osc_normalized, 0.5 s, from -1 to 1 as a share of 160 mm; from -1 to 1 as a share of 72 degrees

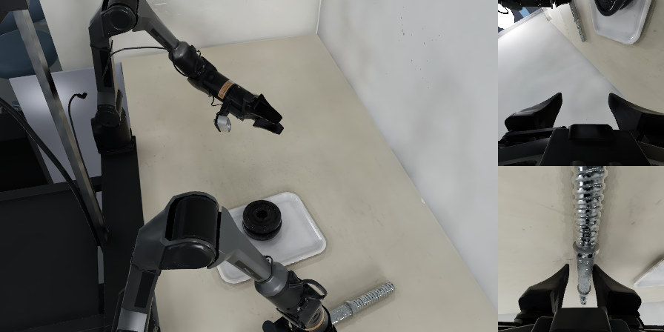R 351 -337 26, 32 18 -93, -20 97 12, 41. L 383 99 199, 65 -72 -24, 23 49 -84, 85. Camera 98 -745 994, 17 66 -73, 97 -25 0

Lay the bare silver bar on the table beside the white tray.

[-0.013, -0.025, 0.180, -0.030, -0.022, 0.071, 0.15, 0.000, 0.000, 0.000, 0.000, 0.000, 0.000, -0.68]
